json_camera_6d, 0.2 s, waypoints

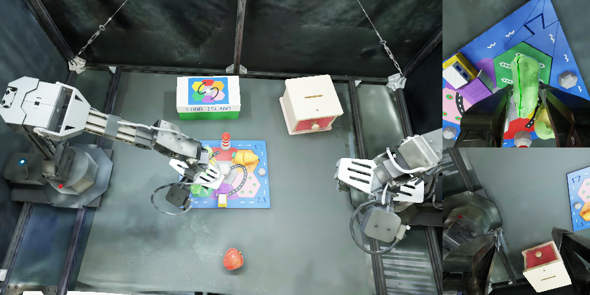R 289 93 630, -1 41 91, -95 -28 11, 59. L -61 96 880, 0 41 91, -88 -44 20, 31. Camera 890, 1 -41 -91
{"right": {"position": [0.289, 0.093, 0.630], "rotation": [-0.305, 0.866, -0.396, -0.952, -0.283, 0.115], "gripper": 0.059}, "left": {"position": [-0.061, 0.096, 0.880], "rotation": [-0.483, 0.797, -0.363, -0.876, -0.441, 0.196], "gripper": 0.031}}

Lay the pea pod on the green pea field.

{"right": {"position": [0.289, 0.093, 0.630], "rotation": [-0.304, 0.866, -0.397, -0.953, -0.282, 0.114], "gripper": 0.060}, "left": {"position": [-0.061, 0.103, 0.888], "rotation": [-0.495, 0.790, -0.362, -0.869, -0.453, 0.200], "gripper": 0.028}}
